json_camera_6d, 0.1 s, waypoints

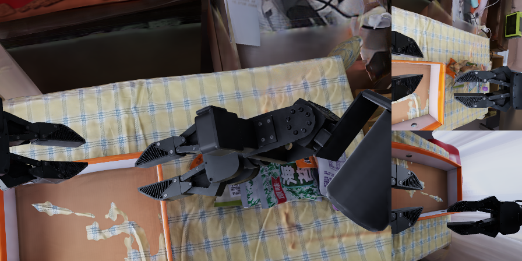R -66 57 772, -81 28 52, -15 -95 27, 30. L -167 34 785, 73 8 68, 16 95 -28, 30. Camera 915, 0 -27 -96
{"right": {"position": [-0.066, 0.057, 0.772], "rotation": [-0.566, -0.141, -0.812, -0.151, -0.951, 0.270], "gripper": 0.030}, "left": {"position": [-0.167, 0.034, 0.785], "rotation": [0.666, -0.310, -0.678, 0.156, 0.947, -0.281], "gripper": 0.030}}

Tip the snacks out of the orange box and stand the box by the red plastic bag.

{"right": {"position": [0.004, 0.091, 0.749], "rotation": [-0.570, -0.150, -0.808, -0.148, -0.948, 0.281], "gripper": 0.030}, "left": {"position": [-0.140, 0.032, 0.773], "rotation": [0.644, -0.310, -0.700, 0.155, 0.948, -0.278], "gripper": 0.030}}
